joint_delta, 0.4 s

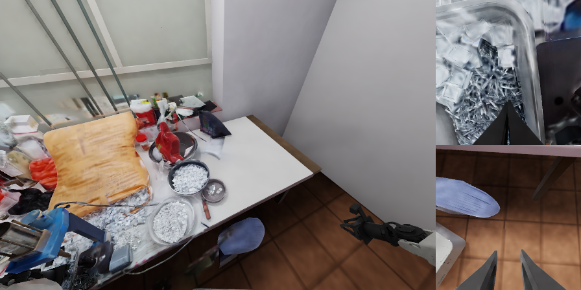R joints 13 -92 38 98 -67 -5 12, 400 -533 110, 47 27 -84, 50 -86 1, 30. L joints -2 5 68 -87 -72 40 82, 197 711 27, 18 7 -98, 33 -95 -1, 0. Torso joints -304. Base. Camera 159 58 833, 74 2 -67, 2 -100 -1

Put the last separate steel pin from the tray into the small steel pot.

R500500500500500500500501 L504496505493484498514499
